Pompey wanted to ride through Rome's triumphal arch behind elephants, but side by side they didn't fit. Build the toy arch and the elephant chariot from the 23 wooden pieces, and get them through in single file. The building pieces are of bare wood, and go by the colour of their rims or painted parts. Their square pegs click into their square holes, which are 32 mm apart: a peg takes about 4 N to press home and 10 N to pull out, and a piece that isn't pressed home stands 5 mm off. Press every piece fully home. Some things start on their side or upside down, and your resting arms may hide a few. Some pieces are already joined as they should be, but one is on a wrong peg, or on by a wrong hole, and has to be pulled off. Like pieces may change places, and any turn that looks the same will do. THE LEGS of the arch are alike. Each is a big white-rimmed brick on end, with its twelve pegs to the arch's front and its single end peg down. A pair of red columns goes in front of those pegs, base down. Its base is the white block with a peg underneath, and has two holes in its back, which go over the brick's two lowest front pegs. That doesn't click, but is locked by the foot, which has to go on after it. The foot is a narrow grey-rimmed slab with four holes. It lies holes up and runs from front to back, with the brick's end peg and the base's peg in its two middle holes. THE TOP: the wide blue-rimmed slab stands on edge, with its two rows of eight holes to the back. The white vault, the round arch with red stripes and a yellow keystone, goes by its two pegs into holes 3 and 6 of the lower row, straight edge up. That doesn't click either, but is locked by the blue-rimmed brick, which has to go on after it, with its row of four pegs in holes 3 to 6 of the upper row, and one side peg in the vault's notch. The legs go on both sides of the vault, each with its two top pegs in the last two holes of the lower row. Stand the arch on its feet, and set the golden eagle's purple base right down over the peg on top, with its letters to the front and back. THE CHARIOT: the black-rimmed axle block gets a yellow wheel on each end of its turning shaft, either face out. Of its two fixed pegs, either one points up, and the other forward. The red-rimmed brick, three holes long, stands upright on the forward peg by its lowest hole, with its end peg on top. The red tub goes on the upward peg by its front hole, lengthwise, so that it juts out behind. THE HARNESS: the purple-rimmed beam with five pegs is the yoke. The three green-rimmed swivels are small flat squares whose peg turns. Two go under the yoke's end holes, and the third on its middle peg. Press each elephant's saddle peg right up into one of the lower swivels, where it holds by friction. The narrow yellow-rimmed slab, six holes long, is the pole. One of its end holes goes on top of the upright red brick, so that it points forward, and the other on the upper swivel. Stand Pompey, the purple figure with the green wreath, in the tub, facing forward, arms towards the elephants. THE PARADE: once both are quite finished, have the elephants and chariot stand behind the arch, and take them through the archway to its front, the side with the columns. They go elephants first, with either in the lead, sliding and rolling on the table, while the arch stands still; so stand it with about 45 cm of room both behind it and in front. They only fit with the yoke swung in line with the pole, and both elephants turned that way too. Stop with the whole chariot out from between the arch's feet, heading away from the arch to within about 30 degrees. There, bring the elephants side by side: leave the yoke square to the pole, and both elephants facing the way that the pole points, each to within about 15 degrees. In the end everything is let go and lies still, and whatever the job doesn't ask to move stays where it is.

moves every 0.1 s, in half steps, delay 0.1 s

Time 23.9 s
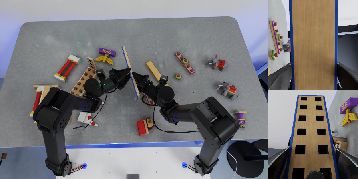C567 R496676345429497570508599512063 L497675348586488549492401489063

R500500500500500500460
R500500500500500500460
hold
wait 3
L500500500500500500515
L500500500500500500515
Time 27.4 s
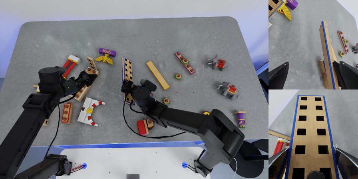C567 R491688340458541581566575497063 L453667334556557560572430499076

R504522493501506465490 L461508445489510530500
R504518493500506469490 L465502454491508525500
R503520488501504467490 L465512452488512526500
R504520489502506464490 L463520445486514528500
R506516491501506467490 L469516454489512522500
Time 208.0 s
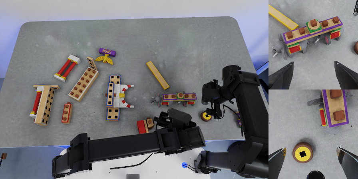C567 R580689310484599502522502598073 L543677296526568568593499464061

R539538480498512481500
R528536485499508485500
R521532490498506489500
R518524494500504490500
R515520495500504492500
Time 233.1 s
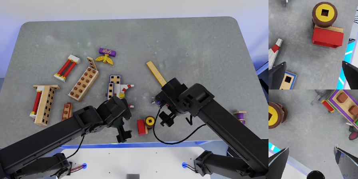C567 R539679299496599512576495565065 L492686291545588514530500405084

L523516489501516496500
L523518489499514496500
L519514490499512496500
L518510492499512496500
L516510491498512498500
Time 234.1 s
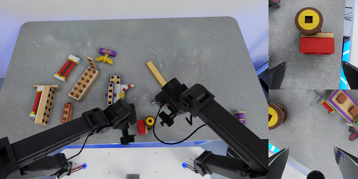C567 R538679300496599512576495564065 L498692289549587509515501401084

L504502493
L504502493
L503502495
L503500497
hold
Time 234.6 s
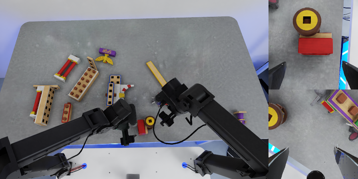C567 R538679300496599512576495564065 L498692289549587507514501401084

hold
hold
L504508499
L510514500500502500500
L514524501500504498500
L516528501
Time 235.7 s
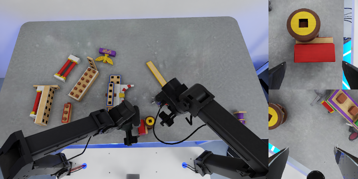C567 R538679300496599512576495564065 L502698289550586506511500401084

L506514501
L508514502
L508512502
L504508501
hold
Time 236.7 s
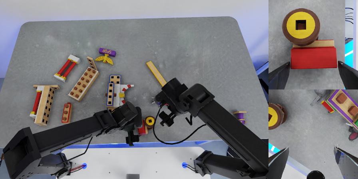C567 R538679300496599512576495564065 L504701289551586505510500400067

L498500500500500500460
L498500502500500500460
L498500502500500500460
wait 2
L500490500
L500482500
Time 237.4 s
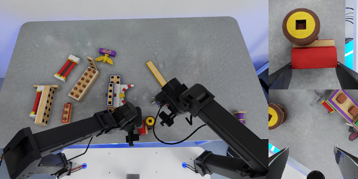C567 R538679300496599512576495564065 L504701289550586505510500401063

L501454506501498494490
L505426515503496486490
L510420519506496483490
L512436529508496473490
L510450539510494463490
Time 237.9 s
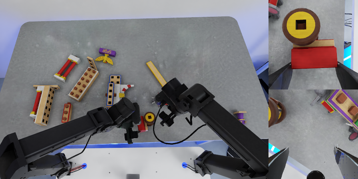C567 R538679300496599512576495564065 L503692291554583508513501401063

L517454555516492454490
L524458560520494453490
L524458562522496454490
L519458563524496454490
R495498505505500503500 L511454562528496455490
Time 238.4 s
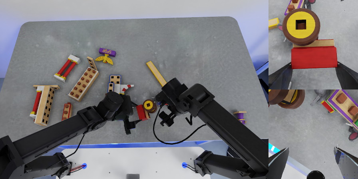C567 R538679300496599512576495564065 L504686303575563521521507403063

R490498508511502506500 L506454559530496455490
R478498518519506514500 L497454554533498458490
R470498524526508522500 L492452549535498458490
R462498535531510527500 L484450546537500461490
R457498538533510529500 L479450541539500463490
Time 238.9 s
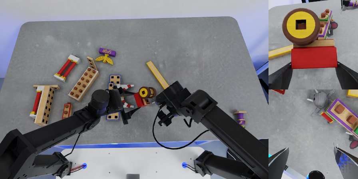C567 R535679302487596525579495561065 L502681316587534535530520407063

R452498541534510532500 L476458538540500466490
R450498543534508534500 L476466536542500468490
R450494541532508533500 L475480531541500472490
R453490539531508535500 L473486529540500476490
R456486534531508535500 L485486515528500483490
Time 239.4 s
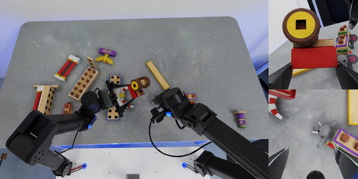C567 R525681310468582547584501555065 L496679325591504542538536414063

R456484532531508537500 L493480503516502491490
R460478526529508539500 L500482498509502496490
R462474525529508539500 L500490498
R465470519529506539500 L500490498
R468470516528506541500 L500492500
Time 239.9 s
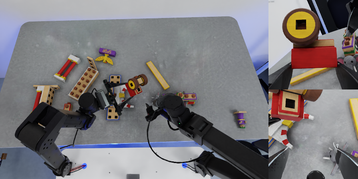C567 R517680315452560564585513551065 L495677327591497542539541418063

R471468512526504540500 L500492500
R473468511526504542500 L500496500
R474468507526502542500
R477470503526502542500
R479474502524502540500
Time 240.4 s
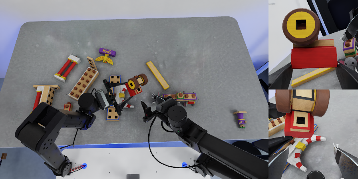C567 R512677316440532574580528553065 L495677327591496542539542418063

R484476501522502540500
R485478505516500530500
R486478509512500521500
R485484511509500514500
R486490509508500512500
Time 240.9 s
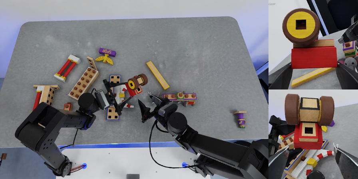C567 R508675317437510577574539555065 L495677327591496541539542418063

R488490510506498511500
R490488508506498509500
R493488505505500505500
R494488501
R496492499
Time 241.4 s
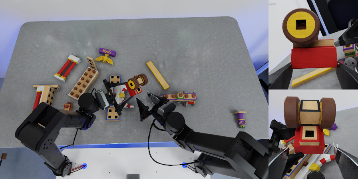C567 R506675319436505577572541556065 L495677327591496541539542418063

R498492502
R498494502
R498496500
hold
hold
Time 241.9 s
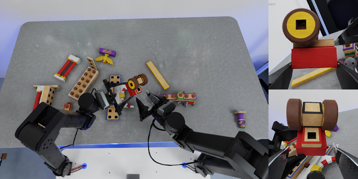C567 R506674319436504577571542557065 L495677327591496541539542418063

hold
R497500505
R494500509
R486500519498498500500
R480500524
R484504517
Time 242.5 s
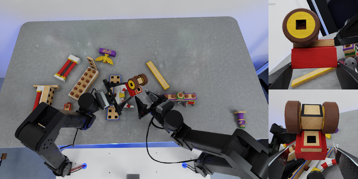C567 R504673321437504577571542556065 L495677327591496541539542418063

R485506513
R485504513
R485502515
R492504509
R492502509
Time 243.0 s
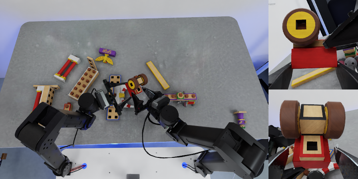C567 R501674325436505577571542556065 L495677327591496541539542418063

R490500508
R488500510
R489502512
R492504507
R496502501
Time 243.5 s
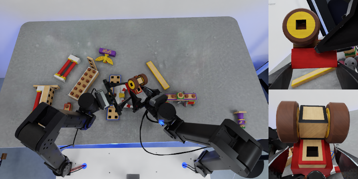C567 R499674327436505577572542556065 L495677327591496541539542418063

hold
hold
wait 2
R498502500500498502460
R498502500500498502460
R500500500500498502460
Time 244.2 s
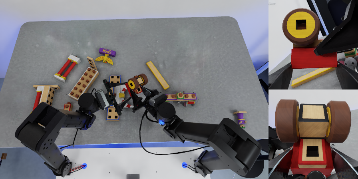C567 R499674328436505577571542557052 L495677327591496542539542418063

R500500500500500500460
R500500500500500500460
R500500500500500500460
hold
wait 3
L500500498500500500516
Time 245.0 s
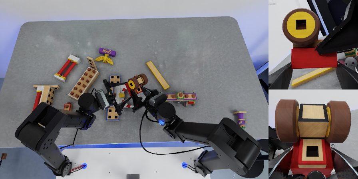C567 R499675328436505577571542557051 L495677327591496542540542418063

L500500498500500500516
L500500500500500500513
hold
hold
hold
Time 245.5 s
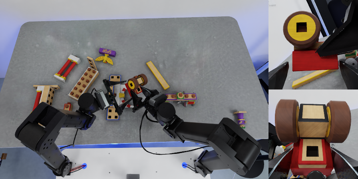C567 R498675328436505576571542557051 L495676327591495541540542418077

hold
L490502498
L483502494
L458502485496498501500
L435500478494496501500
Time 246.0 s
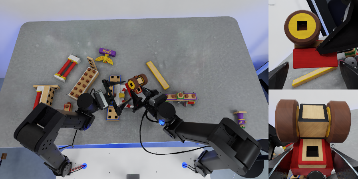C567 R498675328436505576571542557051 L493676326591496542540542418077

L429498479494494501500
L434490492483486503500
L435482507474478505500
L434488514468472507500
L433506516461468508500
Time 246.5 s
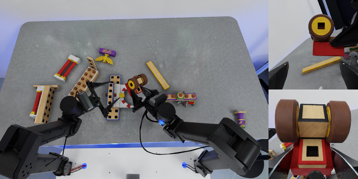C567 R498675328436505576571542557051 L477671324586500552548537420077

L433518516459468508500
L433520516461466508500
L432520512464466507500
L431520508466466507500
L430522503466468507500
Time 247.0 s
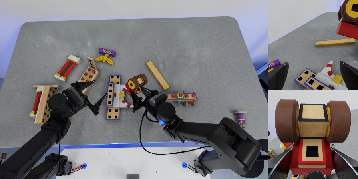C567 R498675328436505576571542557051 L461673327569522569566519428077

L431520498468468505500
L431520489468468505500
L430520485468466505500
L431520477468466505500
L433522469468468505500
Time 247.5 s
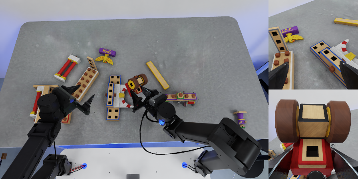C567 R498675328436505576571542557051 L445677325548543576582507444077

L435522461468468505500
L434522455468468505500
L439524448468468505500
L442524445468468505500
L463516463479480504500
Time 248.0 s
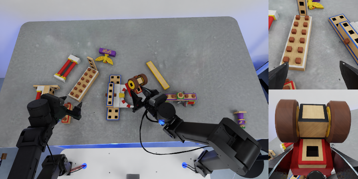C567 R498675328436505576571542557051 L430683315527564572594500465077

L465516462479480504500
L461520453476476505500
L468514460483480504500
L469520463483480504500
L469524465483480503500
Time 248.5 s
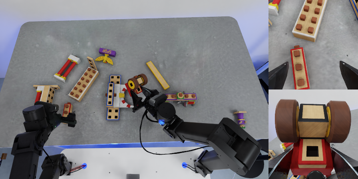C567 R498675328436505576571542557051 L422687305513576563598499481077

L467528464481480504500
L476532477485486503500
L484532486489490502500
L489528494492492500500
L490520498496492501500
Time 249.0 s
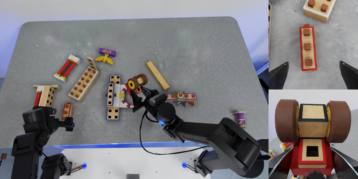C567 R498675328436505576571542557051 L417694299505584554600499492077

L490516500498494502500
L492514500498494502500
L492514500
L492514500498494502500
L494512501
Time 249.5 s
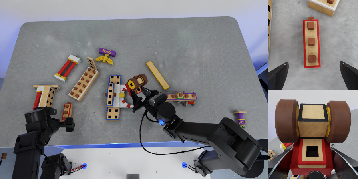C567 R498675328436505576571542557051 L415698298502586551600500497077

L495506503
L497502503
hold
hold
hold
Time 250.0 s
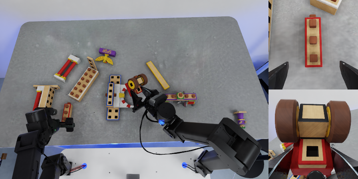C567 R498675328436505576571542557051 L415699298501587550600500498077

L499508506500498500477
L498514508500498500477
L499524514500500500486
L500526518
L500524518
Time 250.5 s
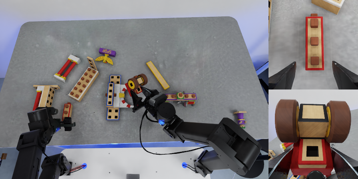C567 R498675328436505576571542557051 L414703300501587549600500499055

L499514514
L499512512
L500512510
L500512510
L500512510
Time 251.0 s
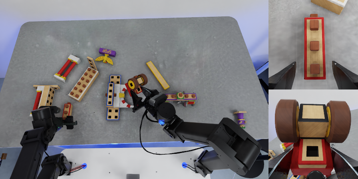C567 R498675328436505576571542557051 L414707302501587549600500499054

L500512510
L498512508
L499506506
hold
hold
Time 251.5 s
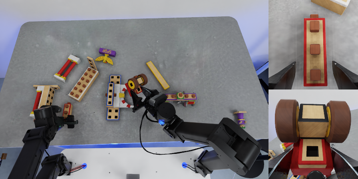C567 R498675328436505576571542557051 L414709304501587550600500499054

hold
hold
R502502492501498494490 L500500500500498500460
R501504486504496489490 L500500500500498500460
R502514472509492475490 L500500500500500500460
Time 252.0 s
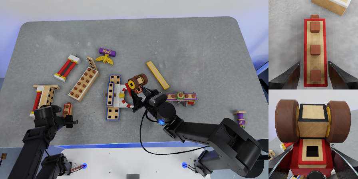C567 R499674327436505576571541557051 L414709304501587550600500499036

R502524462511488466490 L500500500500500500470
R503526456515486460490 L500492500500500500470
R504528454515484458490 L500482500500500500470
R505528456515484460490 L511456504497500493490
R505530458514484462490 L522432513497498487490
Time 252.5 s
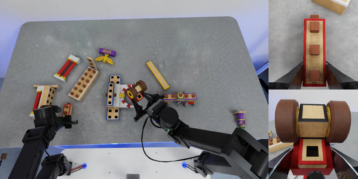C567 R500677319432513572573517566051 L414708303501587549600499499031

R505524468512486472490 L524440513497498485490
R506526464513486470490 L538456512489494475490
R507526459515482466490 L554462518483492466490
R510532453518480463490 L566458524480490461490
R512534453518480463490 L569458523478490460490
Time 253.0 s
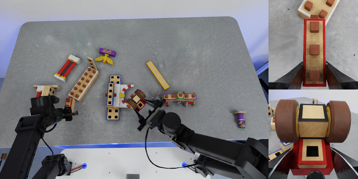C567 R502681311428522566566491575051 L422696308514589543599483504031

R507524469511486476490 L569462521475488462490
R503512484504492489490 L568464519473488464490
R499506494 L568466517471486465490
R499504496 L569466513468486467490
R499504496 L569468511466486468490
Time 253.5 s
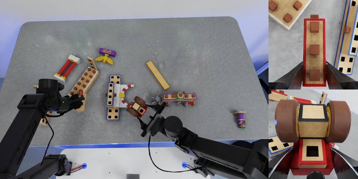C567 R503685306427527563559478578051 L438688313535590527590460519031

R499502496 L569470511465486470490
R501502496 L570472509463486474490
L570472507462486476490
L569474502460486477490
L569476501459486479490
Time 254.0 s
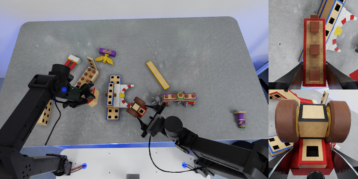C567 R503685306426527562558478579051 L454682317551586508577450540031

L567478500457486483490
L568478498457486483490
L569478494454486486490
L569480492453488488490
L568482490455488490490
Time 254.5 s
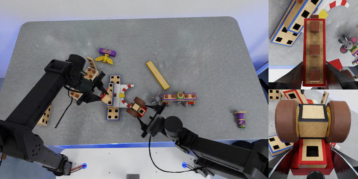C567 R503685306426527562558478579051 L470677318561578488566458562031

L560486488459488493490
L543488489466492495490
L535492487474494497490
L530494486480496498490
L527496487484496499490
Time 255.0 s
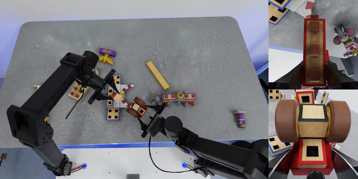C567 R503685306426527562558478579051 L481675317566571474560471574031

L525496489486496499490
L520498492488498499490
L518498494490498498490
L516498493490498498490
L516496491490498498490
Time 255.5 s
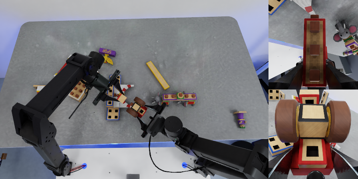C567 R503685306426527562558478579051 L486675315566569471559476577031

L516498491490498500490
L511498494492500498490
L505498497
hold
hold
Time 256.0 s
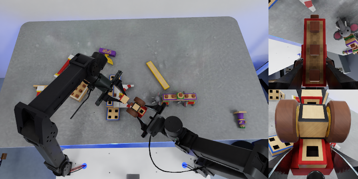C567 R503685306426527562558478579051 L488675314567568469558478578031

L501498496
L501498496
hold
hold
hold
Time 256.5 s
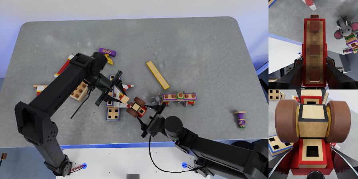C567 R503685306426527562558478579051 L488675314567567468558479578031

hold
L505498497
L509496494500498502490
L509496494
L509496494
L508498491
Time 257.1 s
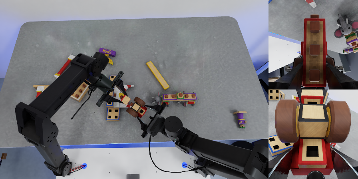C567 R503685306426527562558478579051 L490675313567567468558480579031

L506500493
L503500495
hold
hold
hold
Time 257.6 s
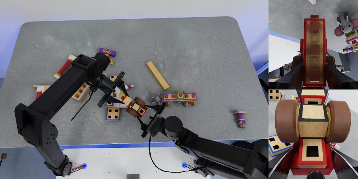C567 R503685306426527562558478579051 L491674312567567468558480579031

hold
hold
hold
hold
hold
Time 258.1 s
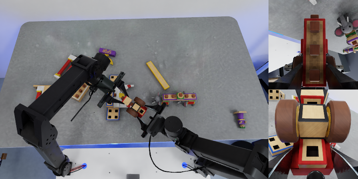C567 R503685306426527562558478579051 L491674312567567468558480579031

hold
L500502502
L500504502498500502490
hold
hold
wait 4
